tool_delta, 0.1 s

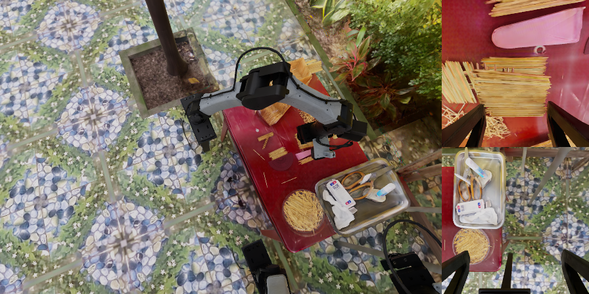R 419 568 -159, 40 90 17, 40 -1 -92, 98. L 334 835 265, 0 99 14, -97 3 -24, 65. Camera 876, 0 97 25, 100 0 0

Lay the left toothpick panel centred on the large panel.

L497503521497497502496
